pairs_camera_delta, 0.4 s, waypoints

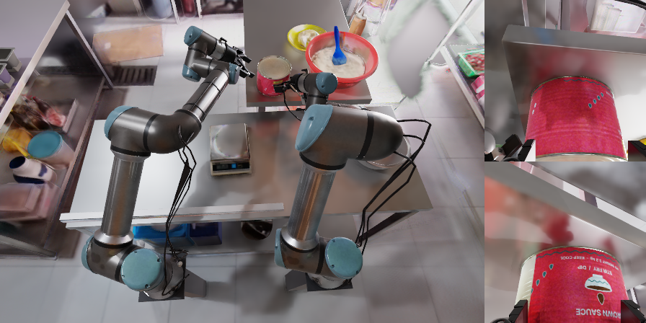R 184 -358 1209, -39 -26 88, -85 46 -24, 88. L 44 -420 1198, 78 20 60, -14 -87 47, 88. Camera 1056, -2 -48 -88

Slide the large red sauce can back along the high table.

R: position x=-13 y=+7 z=-2 rotation rx=+0.2 ry=+5.1 rz=+9.4 | L: position x=-21 y=-3 z=-30 rotation rx=+0.1 ry=+0.0 rz=-0.1 grip=-1
